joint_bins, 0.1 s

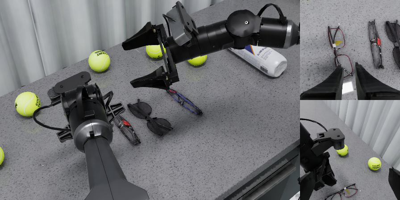R joints 38 84 -77 57 25 -71, 331 35 267, 52 80 -31, 86 -47 22, 100. L joints -22 85 -71 -7 46 -10, 354 137 122, 48 -28 -83, -22 -96 20, 16. Camera -174 404 724, 58 -47 -67, -63 -78 0

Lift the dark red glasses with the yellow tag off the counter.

128 128 128 128 128 128 255 124 137 122 139 132 113 41
